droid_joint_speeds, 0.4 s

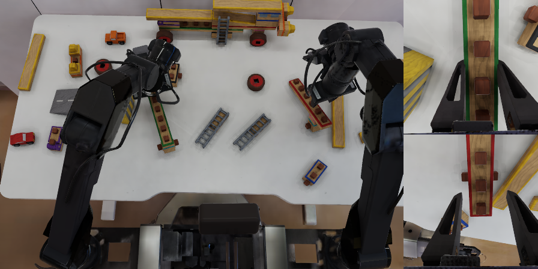R joints 7 132 -107 68 0 -12, 376 -287 112, -5 -2 -100, 33 -95 0, 47. L joints -25 138 -96 32 16 -41, 441 174 47, 33 13 -94, 31 -95 -3, 31. Camera -1 33 954, 32 0 -95, 0 -100 0

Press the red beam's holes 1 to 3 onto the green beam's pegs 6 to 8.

[0.01, 0.07, -0.17, -0.08, 0.03, 0.01, 0.50, -0.10, 0.05, -0.40, 0.11, -0.05, 0.36, 1.00]
